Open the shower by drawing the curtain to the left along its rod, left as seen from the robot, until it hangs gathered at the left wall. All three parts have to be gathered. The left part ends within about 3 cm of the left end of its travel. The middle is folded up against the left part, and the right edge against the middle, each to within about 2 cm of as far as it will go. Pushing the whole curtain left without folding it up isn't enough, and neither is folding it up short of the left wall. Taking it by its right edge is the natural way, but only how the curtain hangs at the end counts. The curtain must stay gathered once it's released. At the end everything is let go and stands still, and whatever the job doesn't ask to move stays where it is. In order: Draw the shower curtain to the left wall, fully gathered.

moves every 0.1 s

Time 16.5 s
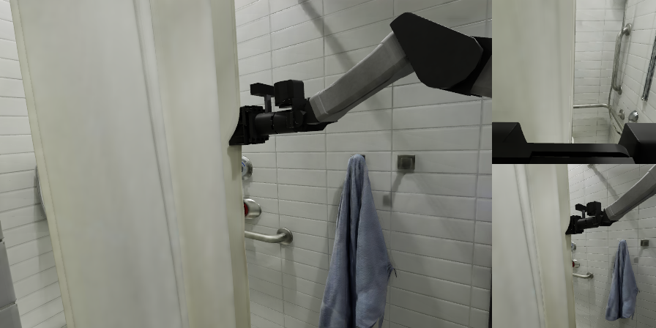C507 R493508426420502561561500580033

R500500500500500500495
R500500500500500500495
R500500500500500500495
R500500500500500500495
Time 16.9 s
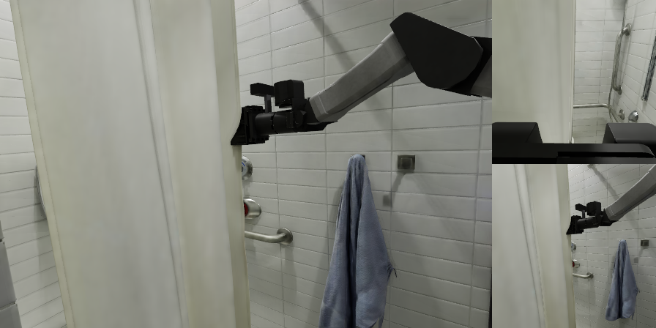C507 R493508426420502561561500580020

R500500500500500500495
R500500500500500500495
R500500500500500500495
R500500500500500500495
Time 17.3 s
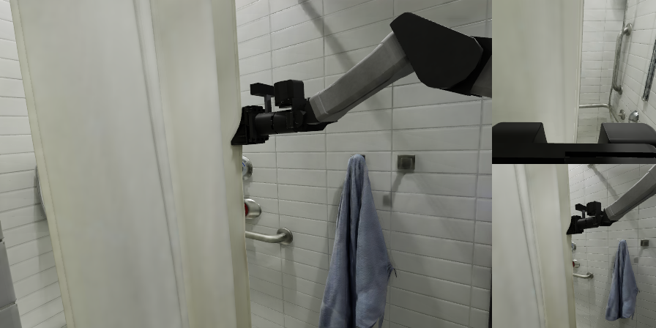C507 R493508426420502560560500580012

R500500500500500500495
R500500501500500500495
R500500501500500500495
R500500501500500500495
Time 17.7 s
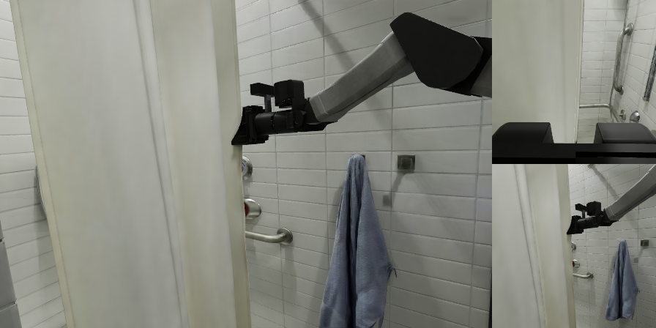C507 R493508426420502560560500580009

R500500501500501500508
hold
R498500497
R496500494
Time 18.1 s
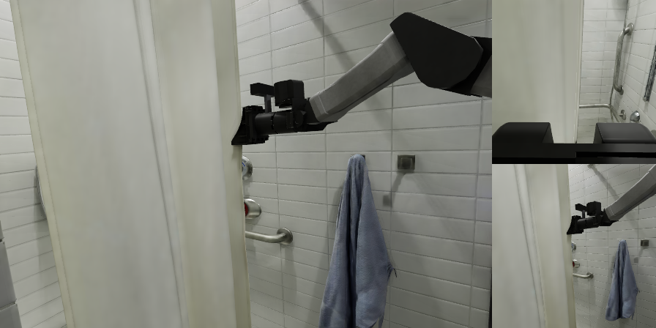C507 R493508425420502560560500580009

R490500483
R483501472
R474501459
R469500451
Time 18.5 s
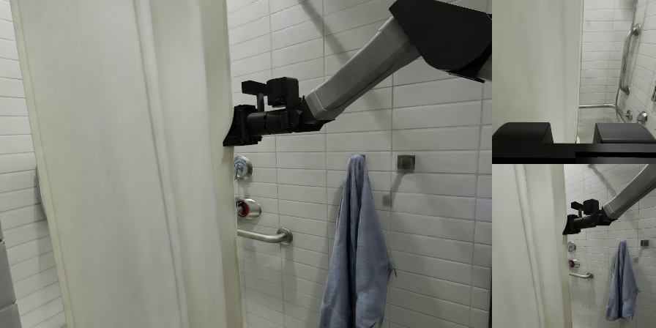C507 R486508415419502559559500581009

R464500444
R462501440
R461500438500503500500
R460501438500503501500
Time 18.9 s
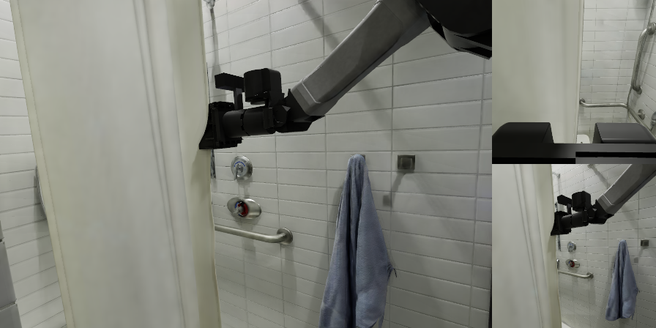C507 R473508395419503558558500581009

R460500438500503501500
R460500438500503501500
R463501442501503501500
R465500446501503501500
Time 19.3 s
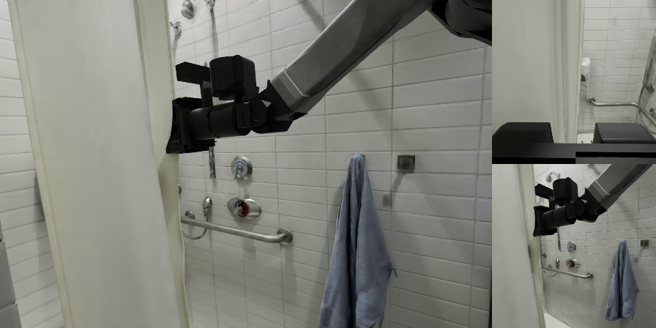C507 R460508374419503558558500581009

R470500454501503501500
R474500461501504501500
R477500469501503501500
R479501473501503500500
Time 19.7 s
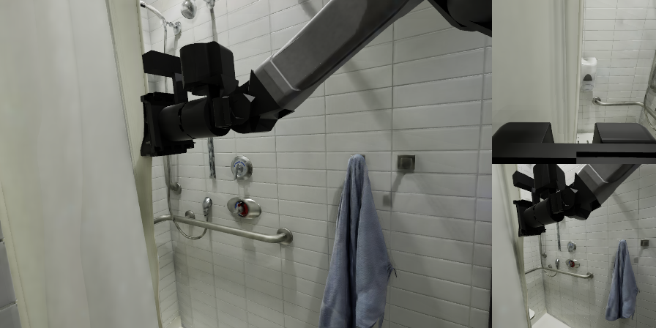C507 R454508362420503559559500580008

R482501479
R484502484
R488501489
R488501490
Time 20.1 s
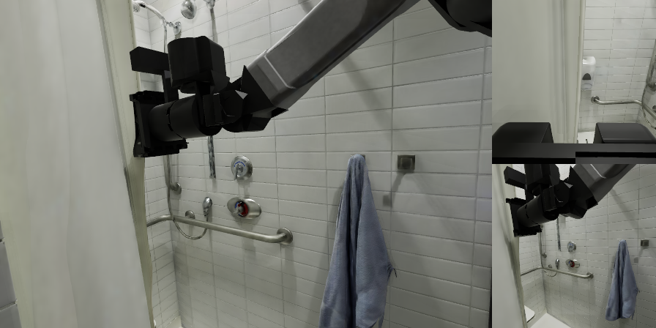C507 R452508360421504561562500579009

R488501490
R488501489
R488502489
R488501490
R488501490502498502500
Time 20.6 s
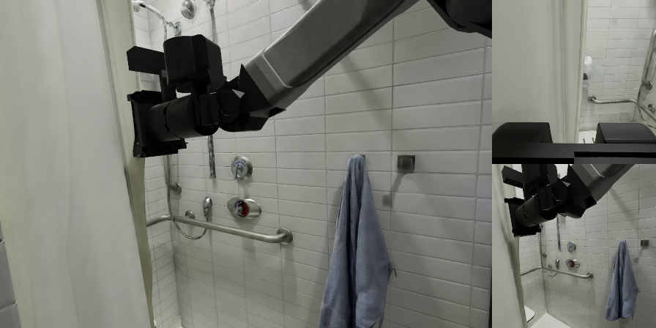C507 R452508360424504564564499577010

R489501491502496502500
R490501493502495502517
R492501495502495502517
R494502497502495501510
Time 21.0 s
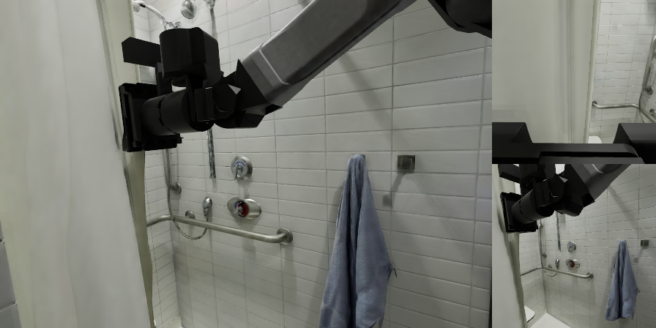C507 R451504359423501564564500577028

R500513503500496499500
R504515502500496498500
R508515499500496498500
R520515493500496498500
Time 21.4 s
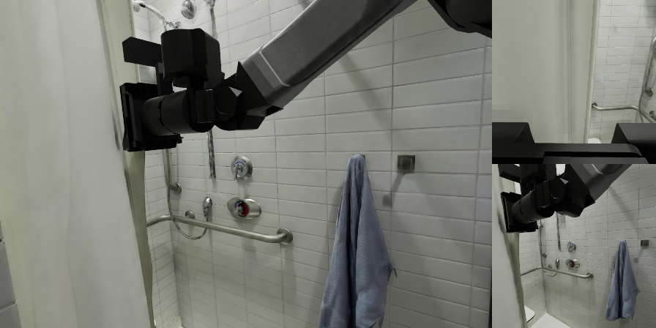C507 R451505359423500564564499577027

R532514488499496497500
R548504482499497498500
R556486479500497502500
R560472480502497505500
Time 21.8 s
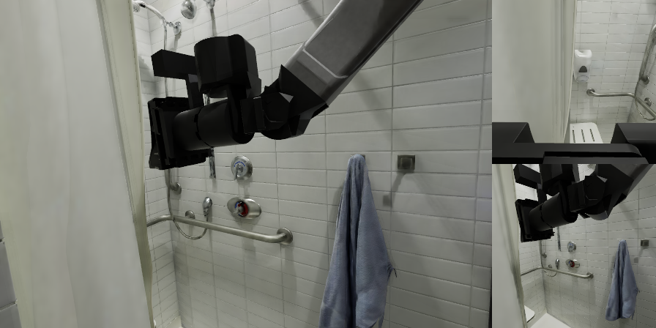C507 R467511352422507563563497578027

R558467481502497506500
R545474487502497505500
R534486492501498503500
R519499497
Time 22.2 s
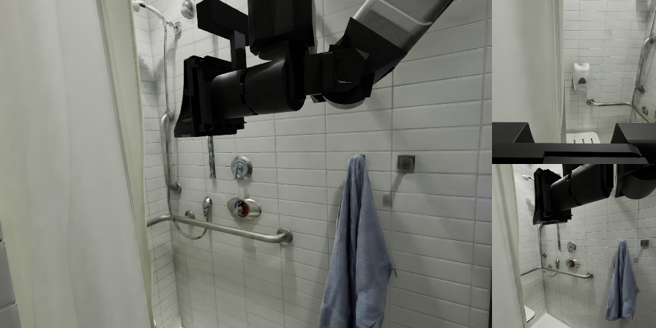C507 R478500347422499562562500578027

R513510499499498498500
R510513500498498496500
R510513501498498496500
R510513501498498496500
R510513501498498496500
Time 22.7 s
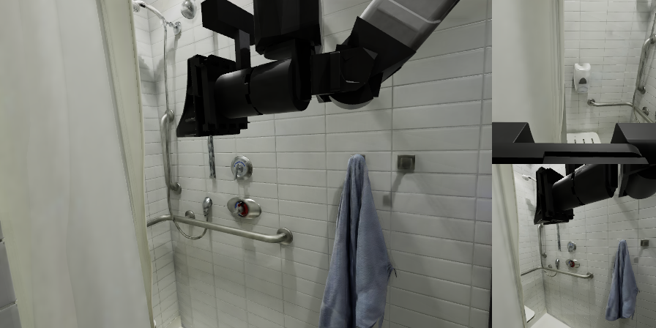C507 R479501346421499561561499579027

R508510501499499497500
R506505503
R504501504
R503500503
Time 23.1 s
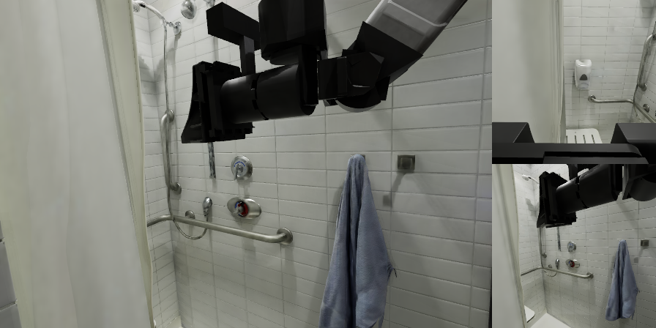C507 R481502347420501561561499580027

hold
R501502500
R500502500
R500502500
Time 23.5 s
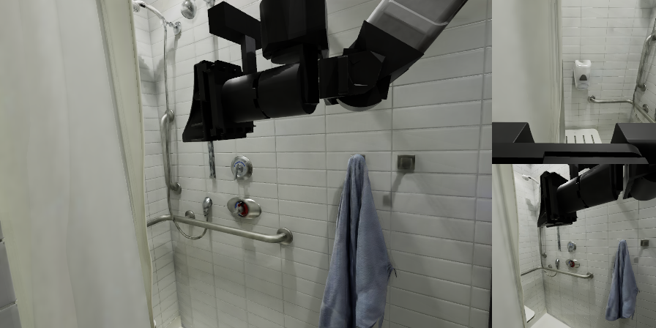C507 R481502347421501561561499579027

hold
hold
hold
hold
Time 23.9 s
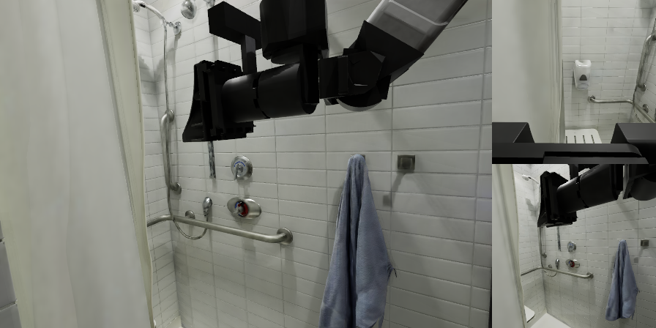C507 R481502347421501561561499579027

hold
hold
hold
hold
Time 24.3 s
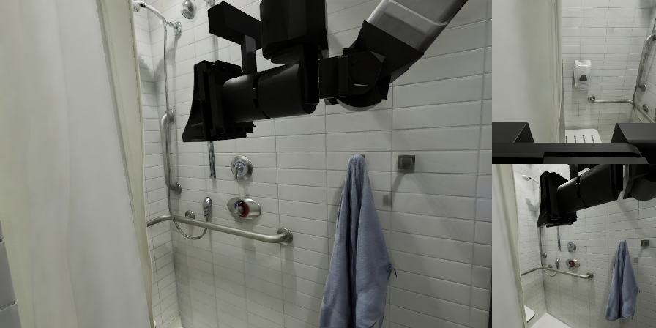C507 R481502347421501561561499579027

done
